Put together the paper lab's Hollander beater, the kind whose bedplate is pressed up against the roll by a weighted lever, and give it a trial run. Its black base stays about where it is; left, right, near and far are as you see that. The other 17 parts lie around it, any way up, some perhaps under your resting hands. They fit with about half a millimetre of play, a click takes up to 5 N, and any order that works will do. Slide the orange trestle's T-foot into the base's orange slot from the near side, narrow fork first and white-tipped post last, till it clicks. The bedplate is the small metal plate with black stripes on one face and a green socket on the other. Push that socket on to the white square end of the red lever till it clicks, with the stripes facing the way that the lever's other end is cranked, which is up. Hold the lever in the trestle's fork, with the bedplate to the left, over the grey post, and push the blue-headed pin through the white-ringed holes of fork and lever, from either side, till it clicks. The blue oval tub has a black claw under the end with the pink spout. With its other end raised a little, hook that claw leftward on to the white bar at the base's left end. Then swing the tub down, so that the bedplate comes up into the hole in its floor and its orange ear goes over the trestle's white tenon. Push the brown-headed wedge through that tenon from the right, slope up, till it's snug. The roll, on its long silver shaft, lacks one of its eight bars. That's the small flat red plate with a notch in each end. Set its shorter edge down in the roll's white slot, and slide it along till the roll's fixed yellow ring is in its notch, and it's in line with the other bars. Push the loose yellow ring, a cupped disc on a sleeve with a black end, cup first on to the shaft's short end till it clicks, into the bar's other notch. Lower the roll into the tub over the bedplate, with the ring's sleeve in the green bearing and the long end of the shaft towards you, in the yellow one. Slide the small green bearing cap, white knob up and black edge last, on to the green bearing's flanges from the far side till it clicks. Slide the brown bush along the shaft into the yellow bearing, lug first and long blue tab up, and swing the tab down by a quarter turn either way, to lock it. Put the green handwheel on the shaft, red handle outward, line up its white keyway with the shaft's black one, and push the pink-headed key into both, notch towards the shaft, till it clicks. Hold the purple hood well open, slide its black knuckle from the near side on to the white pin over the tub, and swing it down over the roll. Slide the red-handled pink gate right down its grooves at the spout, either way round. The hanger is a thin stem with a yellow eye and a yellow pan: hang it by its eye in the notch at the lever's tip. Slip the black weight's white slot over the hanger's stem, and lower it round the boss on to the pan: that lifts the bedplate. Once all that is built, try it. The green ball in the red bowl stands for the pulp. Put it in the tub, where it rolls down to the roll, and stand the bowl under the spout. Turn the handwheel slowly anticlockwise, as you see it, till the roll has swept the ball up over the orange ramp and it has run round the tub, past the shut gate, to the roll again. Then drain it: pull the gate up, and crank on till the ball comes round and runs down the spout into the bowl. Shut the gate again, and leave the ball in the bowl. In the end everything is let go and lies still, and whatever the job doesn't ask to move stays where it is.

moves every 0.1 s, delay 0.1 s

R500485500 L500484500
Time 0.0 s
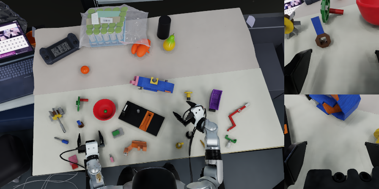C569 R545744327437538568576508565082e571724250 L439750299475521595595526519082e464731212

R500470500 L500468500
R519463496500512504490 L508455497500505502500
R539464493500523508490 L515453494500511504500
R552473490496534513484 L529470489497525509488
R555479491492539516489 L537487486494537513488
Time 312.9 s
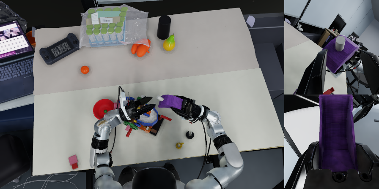C569 R530697318410465527471498404043e581703262 L513696318591479536519444419041e457721265

hold
hold
hold
L507499503499501500489
L513498505499501499489
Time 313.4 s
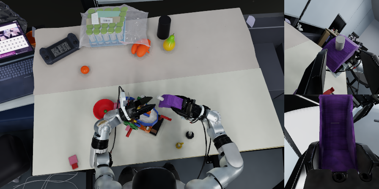C569 R530696318410465527471498404043e581703262 L513696318591479536519444419037e458721265

L515498507498501499494
L509500505
L507499504
L508499504
L509497504
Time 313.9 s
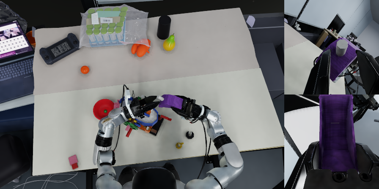C569 R530696318410465527471498404043e581703262 L518696320591478535517442420031e461721267

L508498504
L508498504
L506499503
L504499503
L504498502
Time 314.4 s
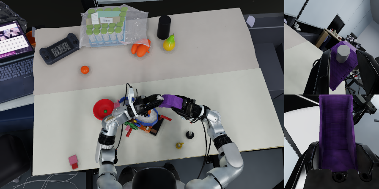C569 R530696318410465527471498404043e581703262 L521695321591478536517442421031e463720269

L504498502501500500469
L503498501501500500469
L501499501501500501484
L501498500500500500487
L501498500500500500488
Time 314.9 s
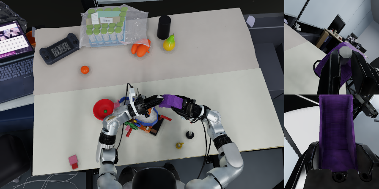C569 R530696318410465527471498404043e581703262 L521695322591478536518442421014e463720269

L501498500500500500487
L501498500
L501498499
L501498499
hold
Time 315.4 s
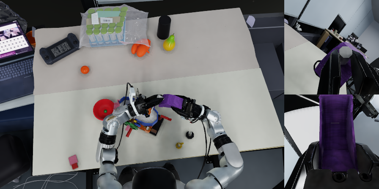C569 R530696318411465528471498404043e581703262 L522695322591479536518442421014e464720269

hold
R499500499500499500516
R499500499500499500516
R499500499500500500513
hold
